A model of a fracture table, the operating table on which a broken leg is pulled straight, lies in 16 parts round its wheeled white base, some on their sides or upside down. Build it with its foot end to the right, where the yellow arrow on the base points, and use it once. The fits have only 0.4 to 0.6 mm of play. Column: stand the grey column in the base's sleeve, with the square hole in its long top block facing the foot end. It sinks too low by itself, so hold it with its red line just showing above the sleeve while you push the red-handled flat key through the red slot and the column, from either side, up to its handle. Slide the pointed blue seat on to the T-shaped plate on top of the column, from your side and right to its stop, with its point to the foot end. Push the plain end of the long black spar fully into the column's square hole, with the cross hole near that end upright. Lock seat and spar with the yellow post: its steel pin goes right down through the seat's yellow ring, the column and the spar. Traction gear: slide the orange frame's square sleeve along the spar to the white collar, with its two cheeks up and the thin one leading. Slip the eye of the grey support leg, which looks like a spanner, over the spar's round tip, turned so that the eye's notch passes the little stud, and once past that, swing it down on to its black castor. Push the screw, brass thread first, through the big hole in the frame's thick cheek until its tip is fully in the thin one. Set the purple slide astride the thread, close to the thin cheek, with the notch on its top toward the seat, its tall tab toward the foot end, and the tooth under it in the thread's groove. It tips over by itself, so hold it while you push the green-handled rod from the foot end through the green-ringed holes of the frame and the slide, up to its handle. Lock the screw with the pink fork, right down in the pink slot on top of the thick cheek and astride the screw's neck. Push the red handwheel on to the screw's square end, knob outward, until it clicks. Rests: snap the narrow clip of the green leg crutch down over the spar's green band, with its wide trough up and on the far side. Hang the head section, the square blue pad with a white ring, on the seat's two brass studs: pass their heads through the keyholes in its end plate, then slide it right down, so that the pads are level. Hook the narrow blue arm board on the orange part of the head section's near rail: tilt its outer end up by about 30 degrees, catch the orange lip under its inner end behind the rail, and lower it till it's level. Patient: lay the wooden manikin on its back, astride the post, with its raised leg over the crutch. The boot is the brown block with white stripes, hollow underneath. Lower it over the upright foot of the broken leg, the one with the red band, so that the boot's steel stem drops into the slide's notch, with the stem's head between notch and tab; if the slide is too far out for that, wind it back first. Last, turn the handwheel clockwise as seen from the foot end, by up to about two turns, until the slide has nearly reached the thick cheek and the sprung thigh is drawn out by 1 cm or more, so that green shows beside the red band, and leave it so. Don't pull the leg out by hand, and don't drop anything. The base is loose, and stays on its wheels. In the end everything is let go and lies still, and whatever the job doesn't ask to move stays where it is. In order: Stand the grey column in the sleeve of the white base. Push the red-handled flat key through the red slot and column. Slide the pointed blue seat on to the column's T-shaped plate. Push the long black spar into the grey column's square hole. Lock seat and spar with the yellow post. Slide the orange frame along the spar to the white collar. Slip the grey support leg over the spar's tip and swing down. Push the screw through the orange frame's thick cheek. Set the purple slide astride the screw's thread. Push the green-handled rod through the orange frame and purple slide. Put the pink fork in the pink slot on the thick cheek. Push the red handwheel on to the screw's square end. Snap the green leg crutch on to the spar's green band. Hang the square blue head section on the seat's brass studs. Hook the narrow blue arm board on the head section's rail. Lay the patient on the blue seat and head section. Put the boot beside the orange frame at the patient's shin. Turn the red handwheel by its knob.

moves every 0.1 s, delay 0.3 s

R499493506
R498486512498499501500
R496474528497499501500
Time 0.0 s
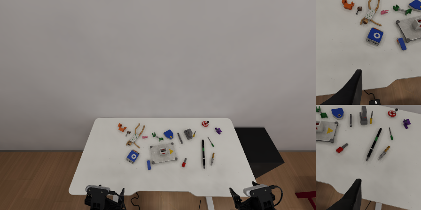C548 R592678286491566575597491520100 L448678286510566574599501487100

R494464543496498501500
R491462560496498502490
R487465570496497502490
R484475578496497502488
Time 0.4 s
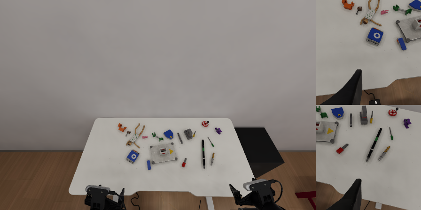C548 R591673291491569572598492521100 L448678286510566574599501487100

R482483581496497502492
R482496583496498501489
R481504582496498501493
R478515580496498501490
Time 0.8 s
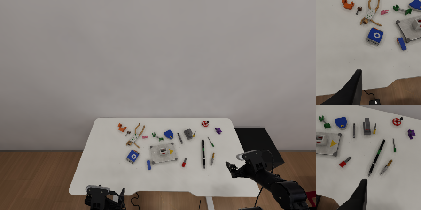C548 R588663312487574566597495525086 L448678286510566574599501487100

R477522578496498501493
R475531574496498501490
R475536571497498501493
R474543566497499501490
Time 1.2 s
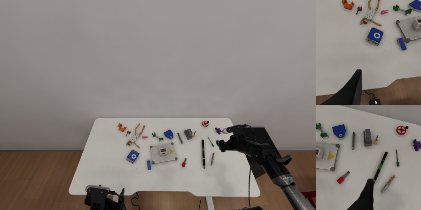C548 R583667339486579560596497527073 L448678286510566574599501487100

R474548562497499501493
R474555556497499501490
R475558552497499500493
R475563546497499500490
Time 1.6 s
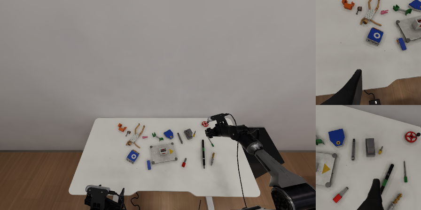C548 R576681362485583554596498529061 L448678286510566574599501487100

R476565541498499500493
R479561533498499500491
R481556527499499500494
R485543522
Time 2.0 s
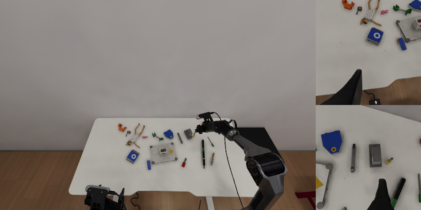C548 R568702378485586549595500531048 L448678286510566574599501487100

R488533518
R491521514
R493513512
R494507509
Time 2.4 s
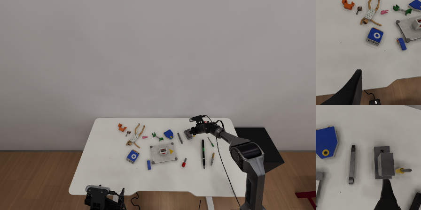C548 R564721385485588546595500532041 L448678286510566574599501487100

R495505507
R496502505
R496501504
R496499503
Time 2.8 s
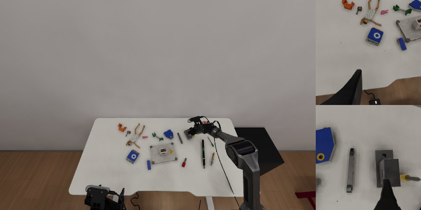C548 R563726388485587546595500532041 L448678286510566574599501487100

R497499502
R497500502
R497500502
R497500502
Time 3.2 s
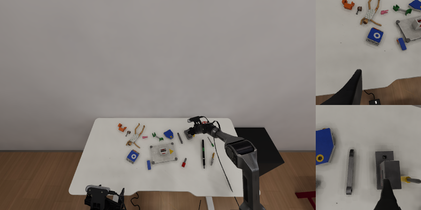C548 R562727389485587546595500532041 L448678286509566574599501487100

R498500501
hold
hold
hold
hold
